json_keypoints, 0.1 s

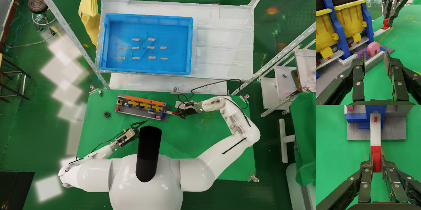R 384 -184 66, 9 49 -87, 98 -20 -2, 12. L 309 15 76, 58 -80 -15, -81 -57 -10, 31. Camera 40 -42 1347, 30 -1 -95, -1 -100 1
{"right": {"points": [373.2, -242.6, 170.0, 367.9, -181.0, 65.9, 399.2, -187.5, 65.4]}, "left": {"points": [239.2, 111.3, 94.5, 288.1, 0.8, 73.6, 329.4, 29.7, 78.6]}}

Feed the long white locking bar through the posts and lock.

{"right": {"points": [375.3, -233.8, 169.8, 376.1, -172.9, 65.9, 395.7, -176.9, 65.7]}, "left": {"points": [239.3, 111.4, 94.5, 287.7, 0.6, 73.6, 329.7, 29.9, 78.6]}}
